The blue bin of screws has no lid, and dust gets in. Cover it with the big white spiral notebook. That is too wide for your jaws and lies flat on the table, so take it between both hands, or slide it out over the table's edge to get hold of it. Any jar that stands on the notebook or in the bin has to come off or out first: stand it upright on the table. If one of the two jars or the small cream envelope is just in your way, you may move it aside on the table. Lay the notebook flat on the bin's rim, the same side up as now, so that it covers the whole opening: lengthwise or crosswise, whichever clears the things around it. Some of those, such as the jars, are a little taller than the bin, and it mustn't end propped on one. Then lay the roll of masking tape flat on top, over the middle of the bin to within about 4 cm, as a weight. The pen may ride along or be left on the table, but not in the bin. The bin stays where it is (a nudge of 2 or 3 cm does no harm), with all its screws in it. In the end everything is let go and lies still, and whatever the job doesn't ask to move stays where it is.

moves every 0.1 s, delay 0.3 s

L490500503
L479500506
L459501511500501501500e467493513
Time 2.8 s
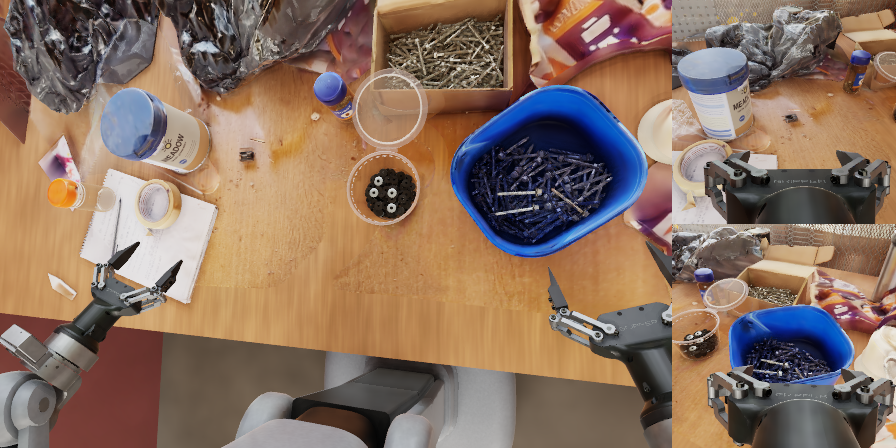C569 R535644252477557579596500528102e527604108 L366645258526559577596493473102e360594109

L447501513e458489517
L436503515500501502500
L434503515
L431502517500500502500
L432502517e462487528
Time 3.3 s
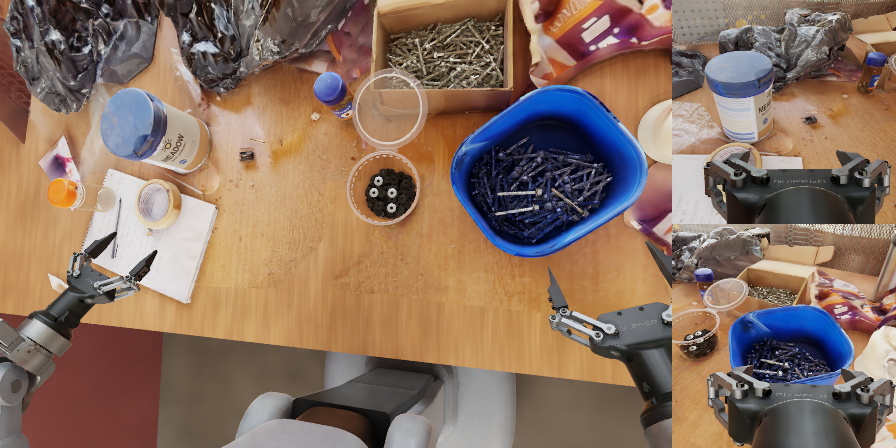C569 R535644252477557579596500528102e527604108 L347644263528558576595494470102e348592116

L432502517500501501500e462485530
L432503515
L431502515
L433502516500500501500
L443502513
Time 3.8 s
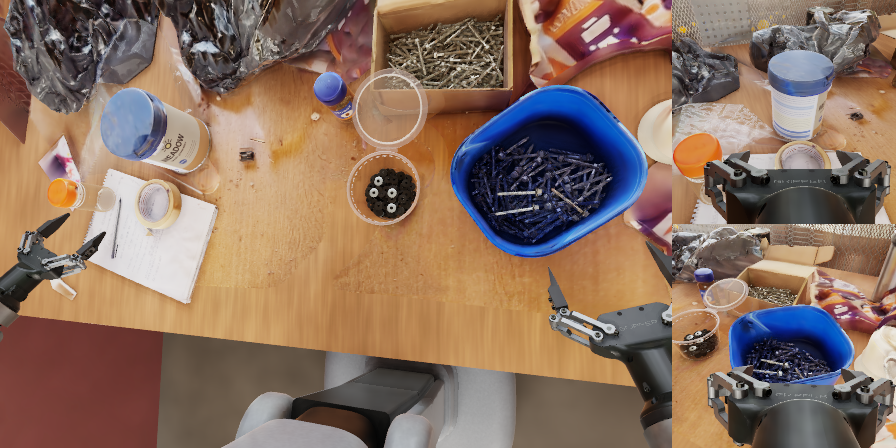C569 R535644252477557579596500528102e527604108 L316644273529559576594496467102e330588130

L453503509
L471503504
L483501503
L494501501
L498500501
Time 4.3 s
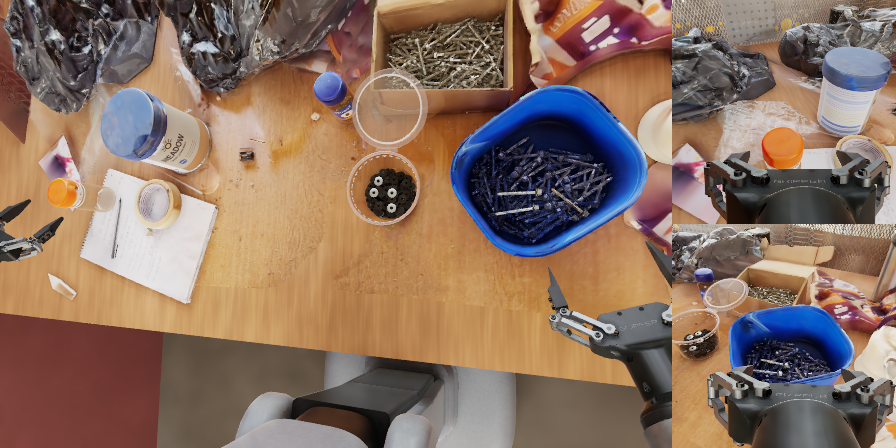C569 R535644252477557579596500528102e527604108 L291644279529559576594497467102e320585144

hold
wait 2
L504508507500501500494
L507515514500501501494
L509520518500501501491
L510521519500500500494
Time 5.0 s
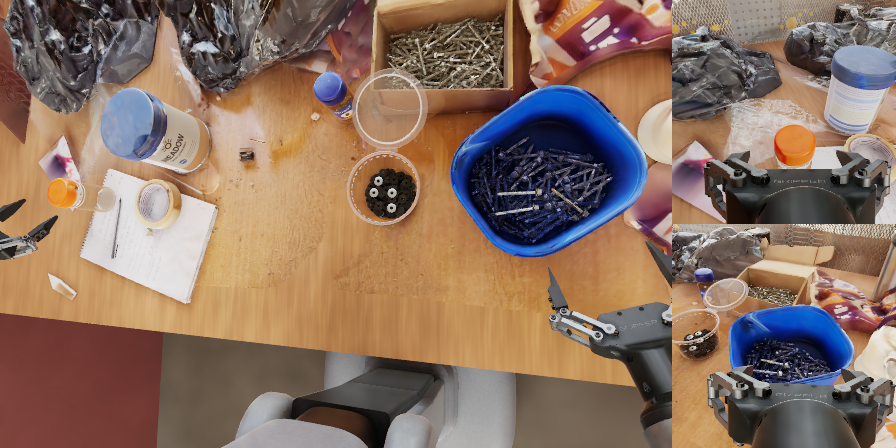C569 R535644252477557579596500528102e527604108 L291645280529559576594496467101e319585147

L507518515500500500494
L505514511
L501507506500500500460
L500502502500500500460
L499500500500500500465
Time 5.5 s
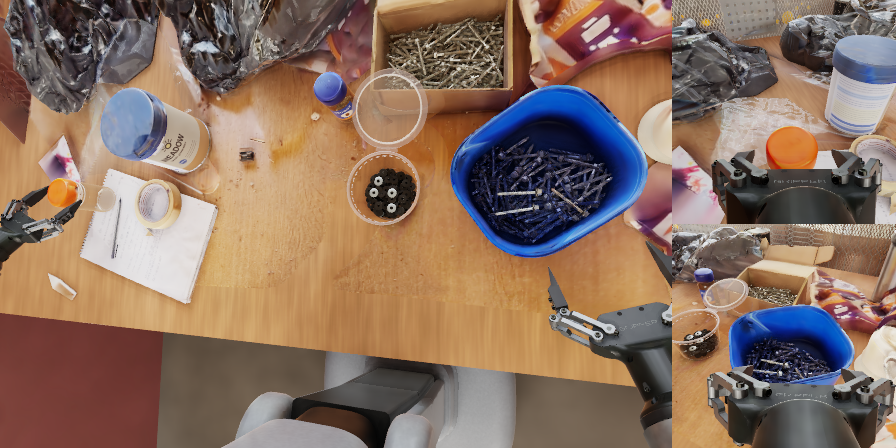C569 R535644252477557579596500528102e527604108 L295654288529559575594497466091e317587152

L500500500500500500484
L500500500500500500487
L500500500500500500487
L500500500500500500487
L500491500
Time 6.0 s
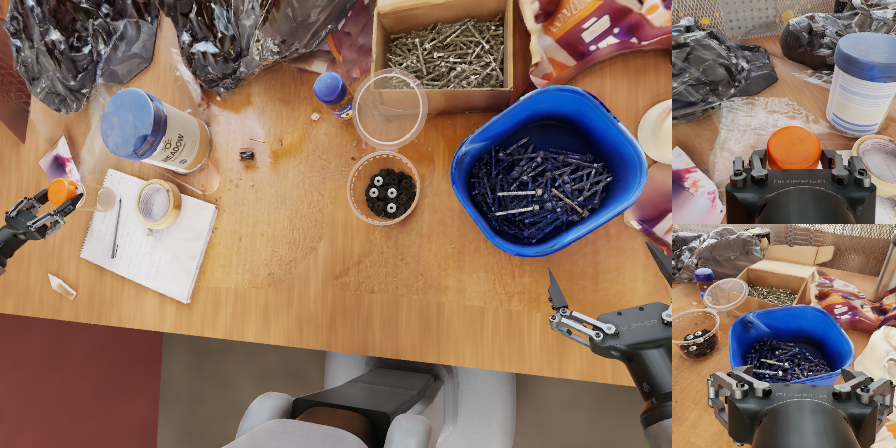C569 R535644252477557579596500528102e527604108 L295655289530559575594497466061e317587153

L500481500
L500473502
L501472502
L501482501
L501493501
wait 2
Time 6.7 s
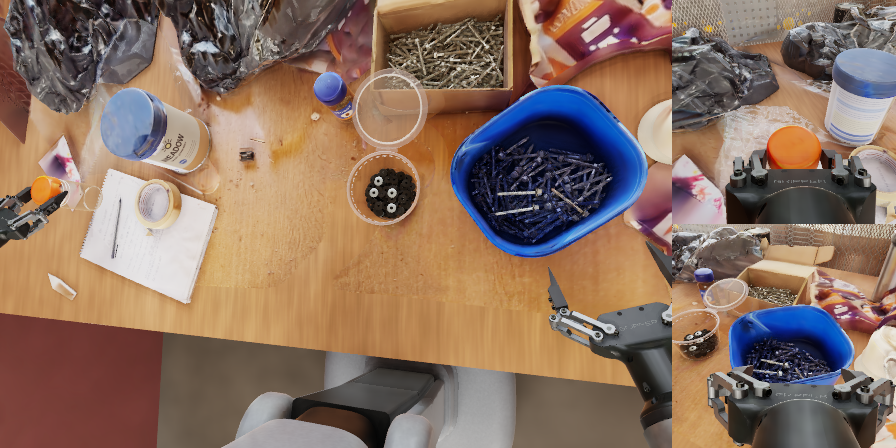C569 R535644252477557579596500528102e527604108 L295645289529559575594497466061e317585151

hold
L517499498500499500490
L532499496500498500490
L554499496501497500490
L564497498501497500490
L574496501501498500490
L572495504501498500490
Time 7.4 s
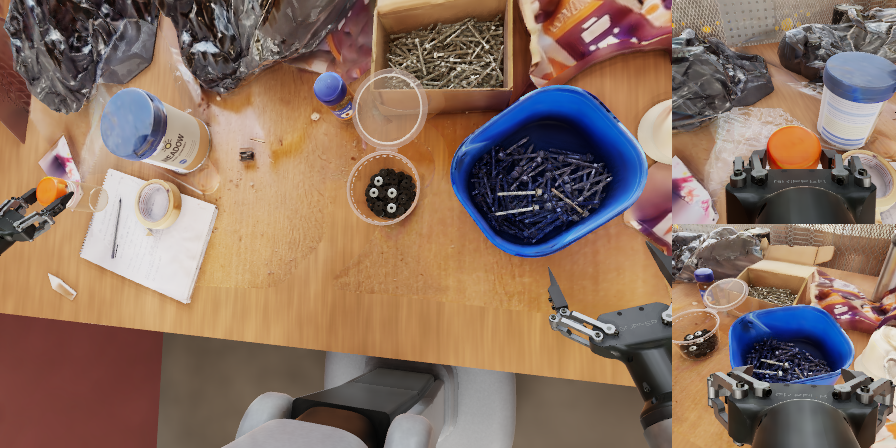C569 R535644252477557579596500528102e527604108 L304646287525559576596497471061e321588146

L574495506501498499490e510506490
L572495508501497500490e504503497
L572497509501498500490
L573496512501498499490
L570496515501497499490e496516523
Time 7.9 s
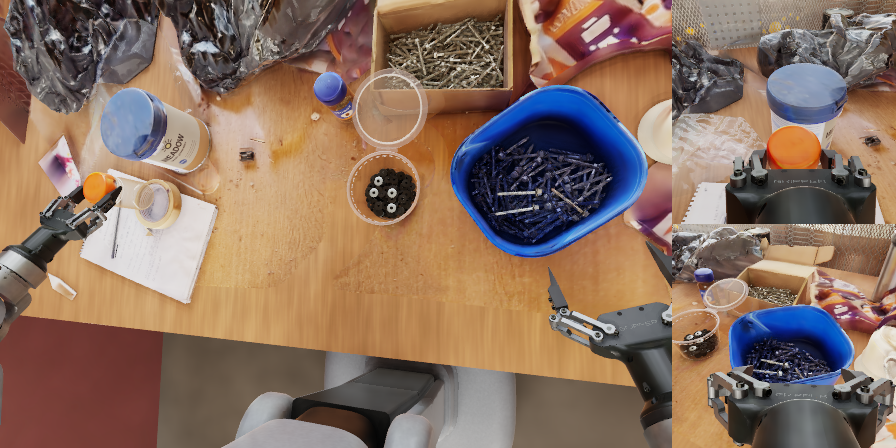C569 R535644252477557579596500528102e527604108 L337646288519560578597497478061e328595139

L571495516501498499490e492515531
L569496517501498500490
L568496519501498500490
L568496523501498499490e500527560
L565497525501498499490e503525569
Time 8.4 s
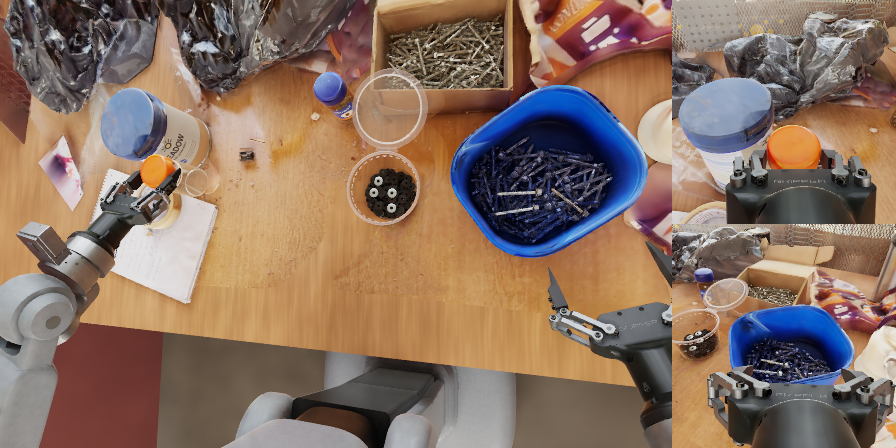C569 R535644252477557579596500528102e527604108 L370646295514559579599498485061e329604151

L560499528501498500490
L558503530500497500490
L543516523e522520547
L529528516
L510533508
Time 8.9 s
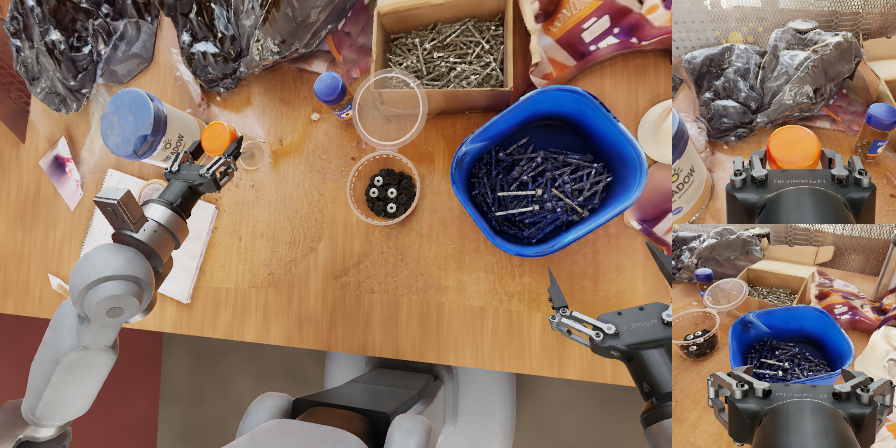C569 R535644252477557579596500528102e527604108 L401646307509559580600497491061e334618177

L505528503
L499516501e487488511
L500510499e484485515
L498501502501499501528
L500500501500499500528
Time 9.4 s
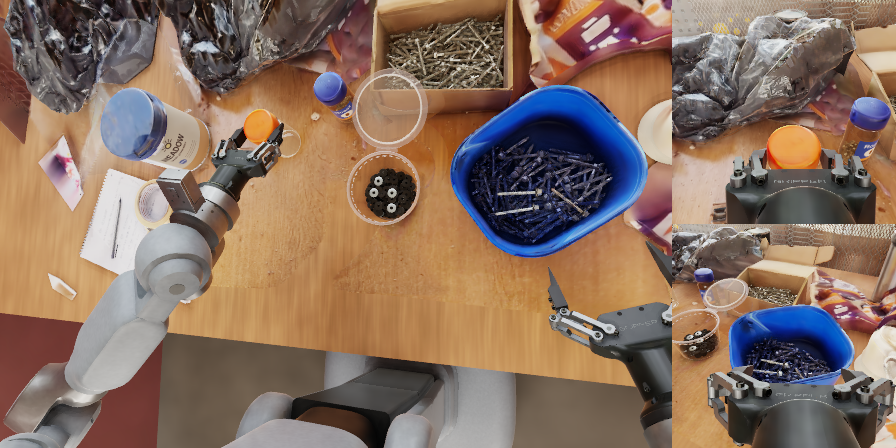C569 R535644252477557579596500528102e527604108 L409659311510559580599496491061e339623187

L501499501500499500522
L500499501500500500507
hold
hold
hold
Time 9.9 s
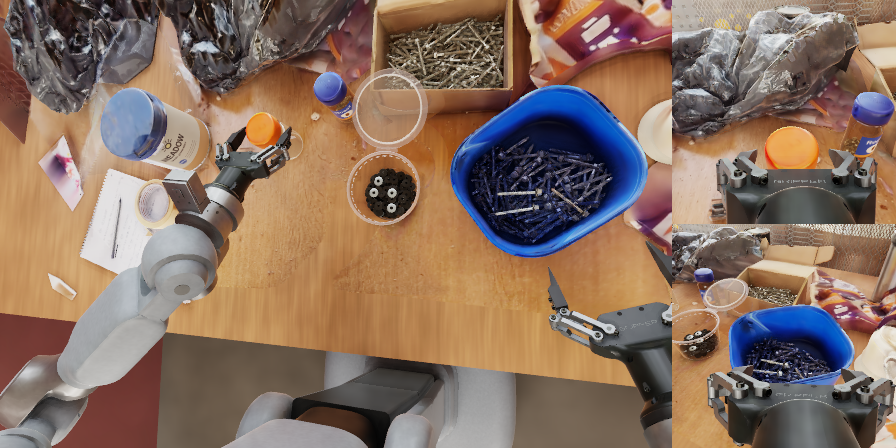C569 R535644252477557579596500528102e527604108 L409659311509559580600497492086e337620190

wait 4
L500486496
L499472493
L493459488500501500494e480479505
L486457482499502501494e470468506
L466475478496504503474
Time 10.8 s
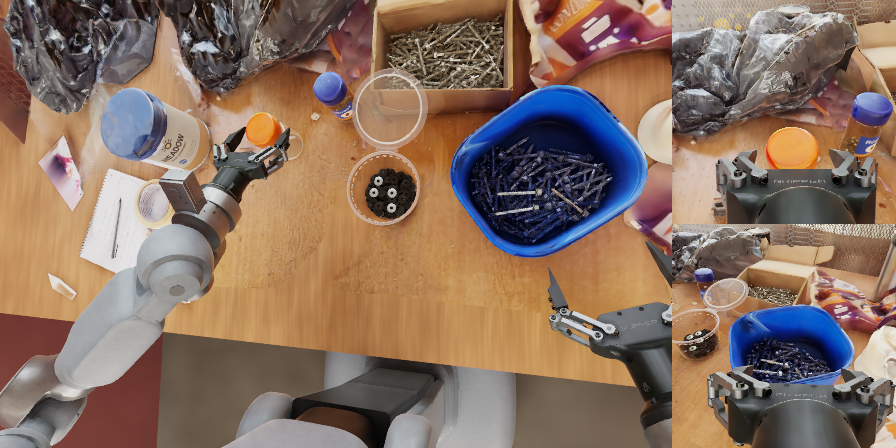C569 R535644252477557579596500528102e527604108 L408654310508560580600497492087e333616190

L453498473492506504477
L441511472490506506463
L444511472491506505475e457390488
L444513473491506505465e470375501
L443517473490506506476
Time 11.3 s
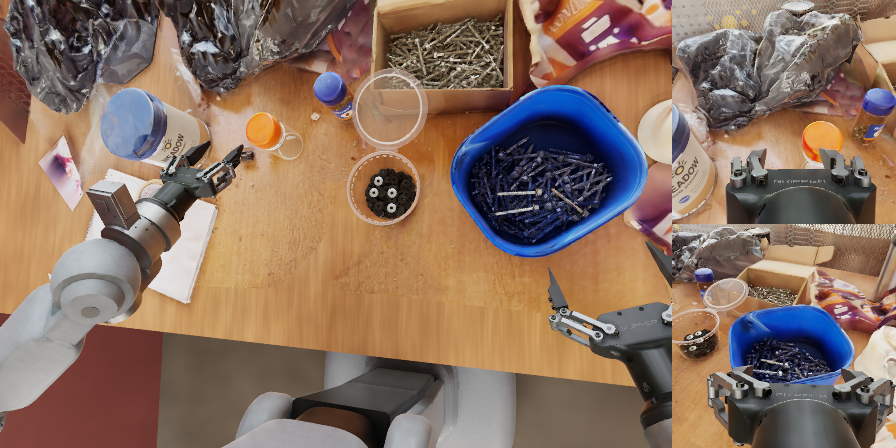C569 R535644252477557579596500528102e527604108 L390647298511569571599501484056e317589188

L449526477491505505474
L453532480492504505484
L463539483493503504488e503487508
L470540489495502503495e499510503
L480534492496501501493
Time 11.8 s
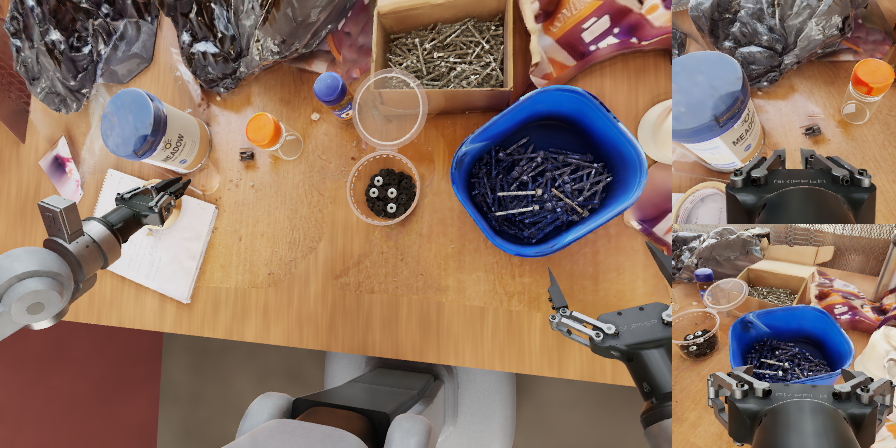C569 R535644252477557579596500528102e527604108 L365657287513580559596504473011e308545189

L484527495497501501500
L491513499
L496505499
hold
hold
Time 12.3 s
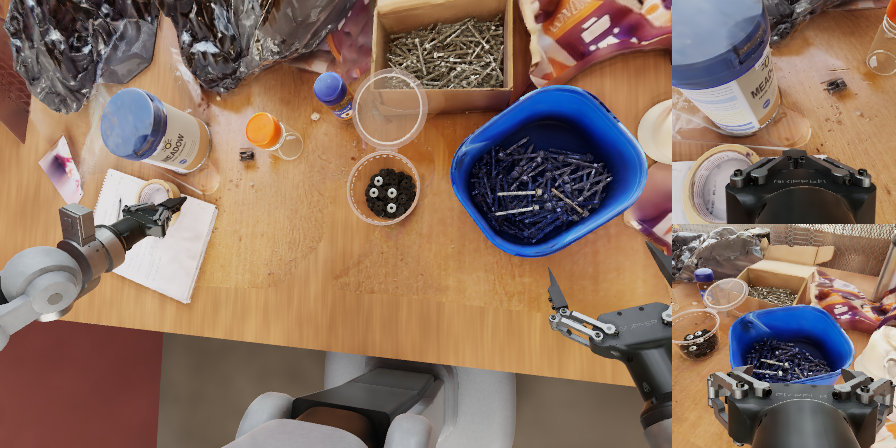C569 R535644252477557579596500528102e527604108 L355672284512584553595506470000e307548189

L502509504
L503517509
L503522509
L501521510
L501517507
L500514504
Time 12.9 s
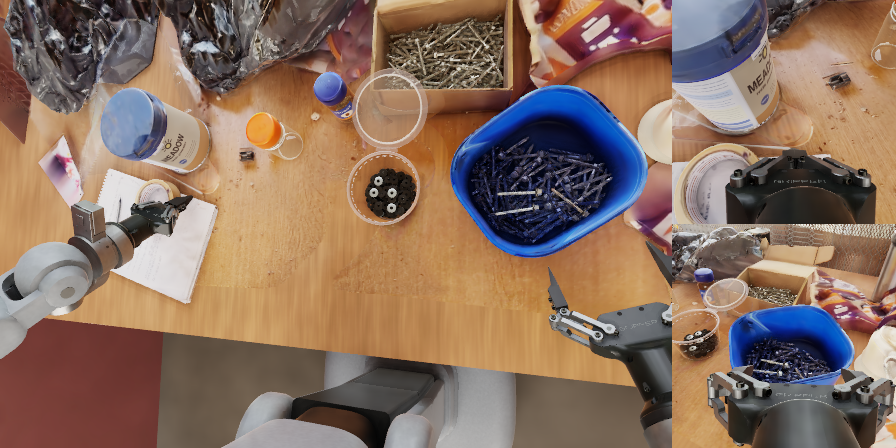C569 R535644252477557579596500528102e527604108 L356677286512584553595506469000e307558185

L500508501
L500505499
L499504494
L498503490
L500504480495501502500
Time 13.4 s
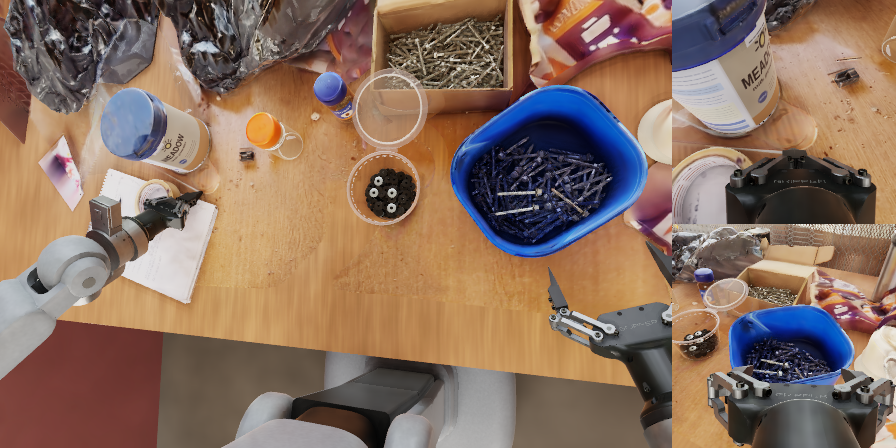C569 R535644252477557579596500528102e527604108 L357682289512583554595506470000e308570182

L503504474492503504500
L507504465492505504500
L509504458493506504500
L509505453494507504500
L508505452495507504500
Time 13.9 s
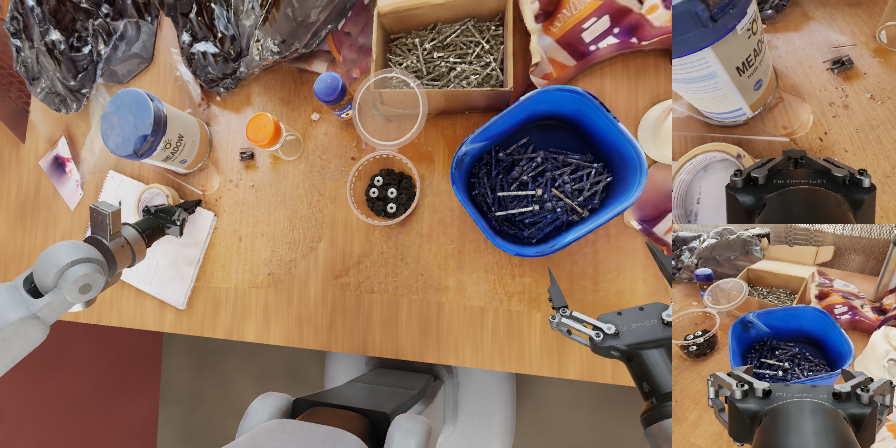C569 R535644252477557579596500528102e527604108 L357682281510587549594508466000e307563184

L504505452495507504500
L503504451494507503500
L499504452495507503500
L496504452496507503500
L493504452496507504500
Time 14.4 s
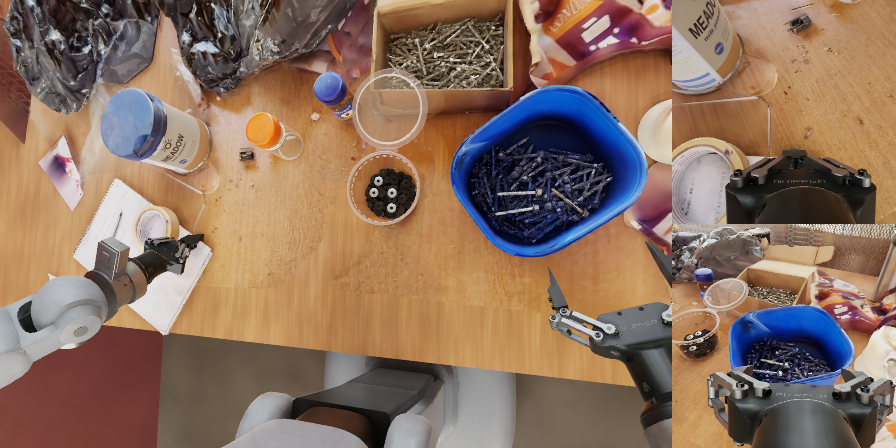C569 R535644252477557579596500528102e527604108 L359682262509590542588513455000e308547191

L491504452496507504500
L489504453496507503500
L486504453495506503500
L482504453495506504500
L480504454496507504500
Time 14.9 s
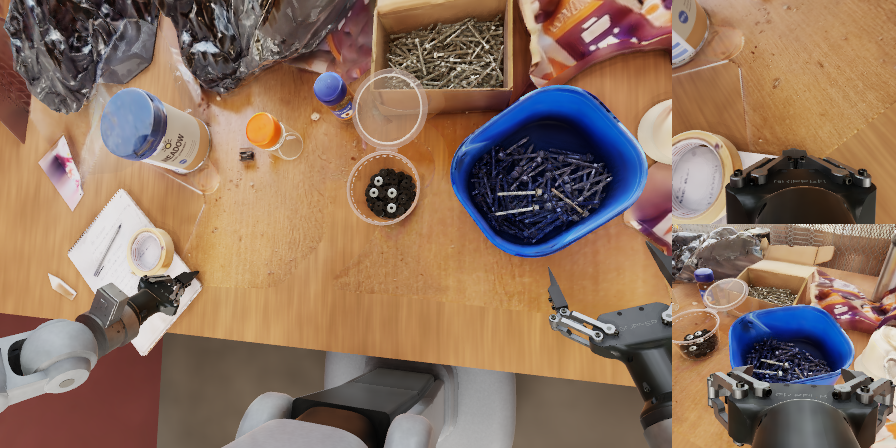C569 R535644252477557579596500528102e527604108 L357682243509592539581516443000e312533199

L477504455496506504500
L474504455497506504500
L475504462497505504500
L476504468497503503500
L483504479497502503500
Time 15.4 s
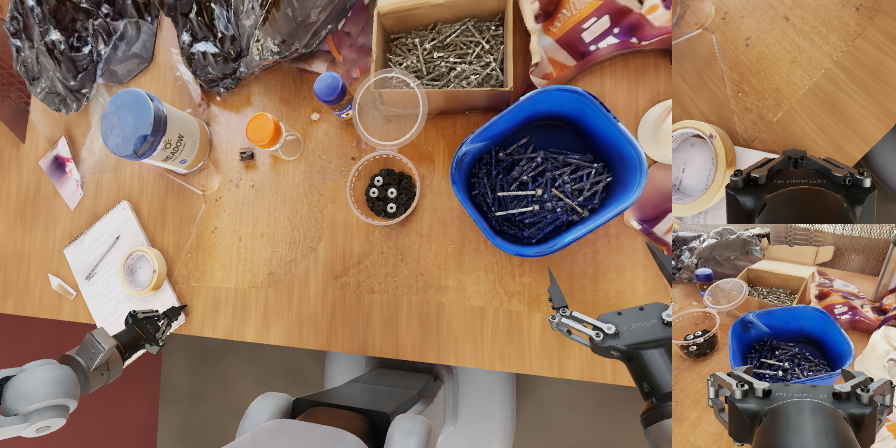C569 R535644252477557579596500528102e527604108 L350682226510593536572519433000e315527205

L500500500500500500500
L500500500500500500500
L504501505
L504501504
L503500503
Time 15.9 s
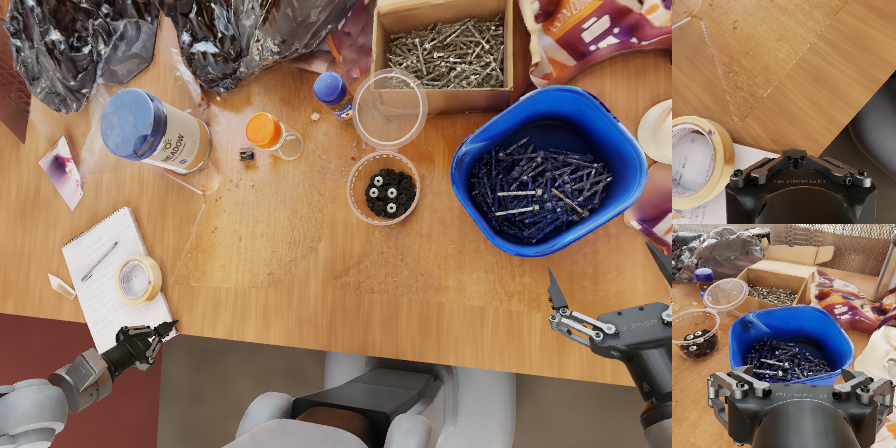C569 R535644252477557579596500528102e527604108 L347682221509593535569519430000e316525207

hold
hold
L504486499502496495500
L506472498503492491500
L499471490505486486514
L495476486507481480508
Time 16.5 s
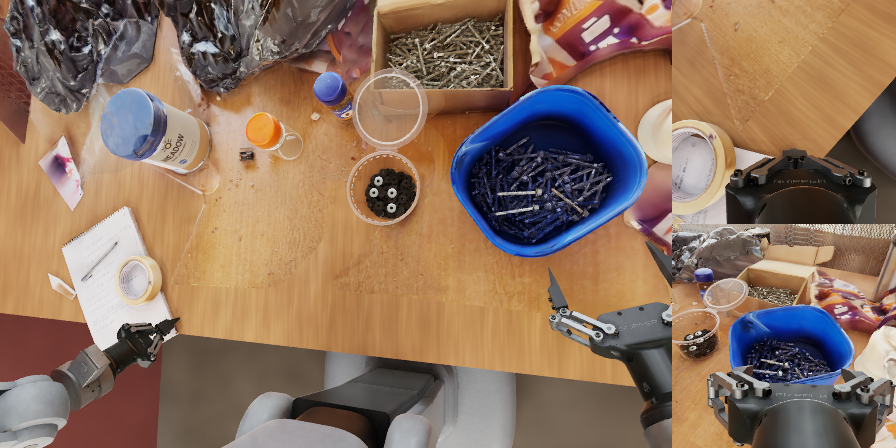C569 R535644252477557579596500528102e527604108 L348680223512592537571518432000e317525206

L484487480507479479509
L480493482508479479500
L480496481508479479508e480507385
L483494485511476475507e489513362
L487494483513473470510e501528353
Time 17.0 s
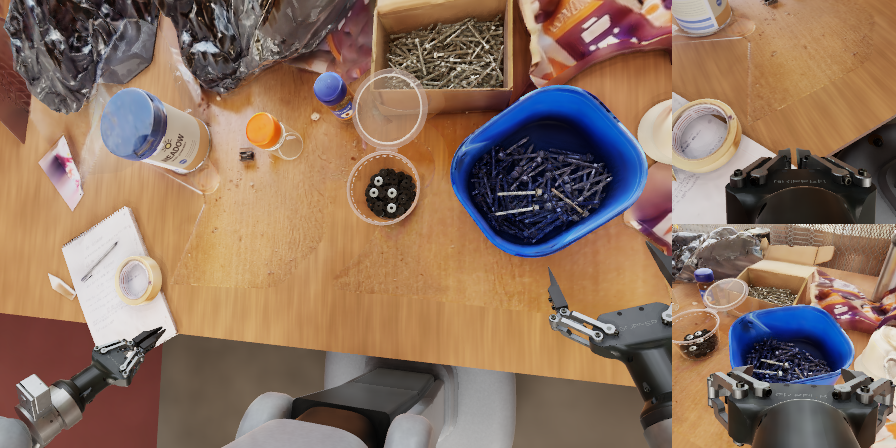C569 R535644252477557579596500528102e527604108 L344670216527581552591497458009e317521199

L490495480515469465507e509543356
L492496478517466461509e513556372
L496498477518464458506e518567385
L497498479518466459509e527569397
L494498481517469464506e536565410
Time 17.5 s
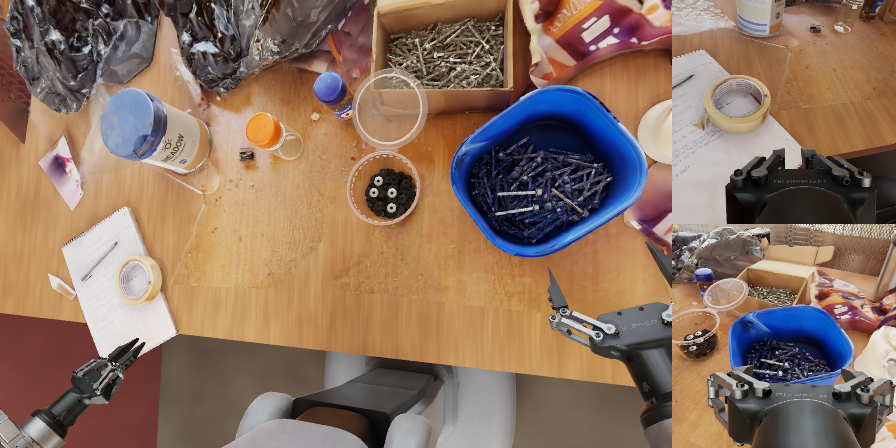C569 R535644252477557579596500528102e527604108 L332666209529567569595474485022e317526159

L489500484513474472509e538554431
L486502485509479478506
L485502487508480480508
L487505486508480480506
L488508487508481480507
